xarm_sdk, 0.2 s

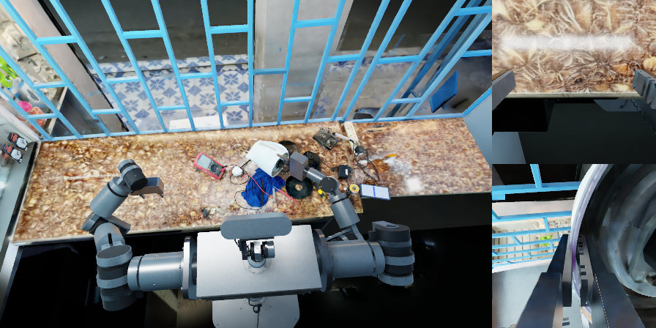R 543 -161 168, 66 73 -17, -15 -9 -98, 4. L 370 447 176, -1 0 -100, 1 -100 0, 78. Camera -110 17 1332, 47 -1 -88, -6 -100 -2
right.set_servo_cartesian([542.9, -161.2, 167.6, -99.9, 3.0, -42.5])
right.set_gripper_position(42)
left.set_servo_cartesian([370.5, 446.6, 176.1, -179.9, 0.7, 0.4])
left.set_gripper_position(845)

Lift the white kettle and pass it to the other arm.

right.set_servo_cartesian([520.8, -149.0, 202.8, -98.4, 3.1, -35.4])
right.set_gripper_position(0)
left.set_servo_cartesian([371.5, 445.6, 178.1, -179.9, 0.7, 0.4])
